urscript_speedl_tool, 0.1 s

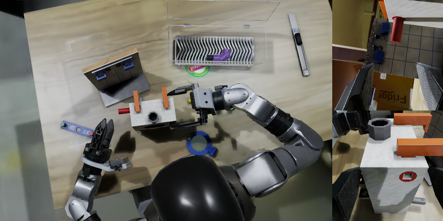R 16 815 140, -96 26 -13, -14 0 99, 72. L -146 820 106, 31 -16 94, 14 98 12, 46. Camera 931, 0 99 17, 100 0 0

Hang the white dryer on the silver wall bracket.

speedl(in_tool([-0.001, -0.004, -0.028, 0.00, 0.00, 0.00]), a=5) # right
rq_move(29) # right
speedl(in_tool([0.022, -0.002, -0.054, -0.31, 0.05, -0.66]), a=5) # left
rq_move(111) # left
